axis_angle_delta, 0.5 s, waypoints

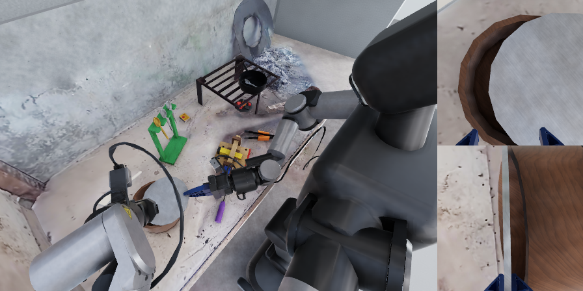R 348 273 105, 61 78 -17, -9 -14 -99, 4. L 385 406 205, 44 -24 -87, -48 -87 -1, 40. Camera 106 382 750, 38 -43 -82, -74 -67 0

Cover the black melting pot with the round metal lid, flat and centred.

right position: -2.3 -4.0 6.1; rotation: 0.93 -0.37 -0.03 9.7; gripper: 0.0
left position: 0.0 0.0 0.0; gripper: 4.0
